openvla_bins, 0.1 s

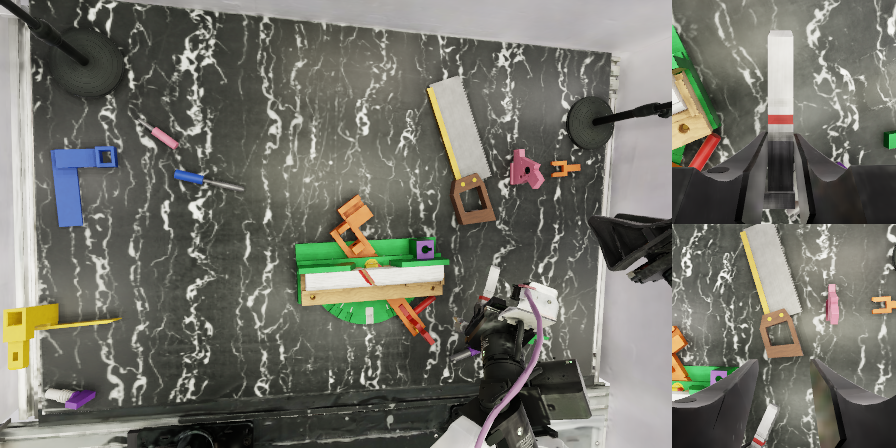R 367 -5 502, -22 -80 56, 96 -6 29, 41. L 267 151 681, 24 -60 77, 94 33 -4, 18. Camera 723, 18 6 -98

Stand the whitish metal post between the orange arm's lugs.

122 131 131 123 122 125 111 125 129 124 129 127 129 0
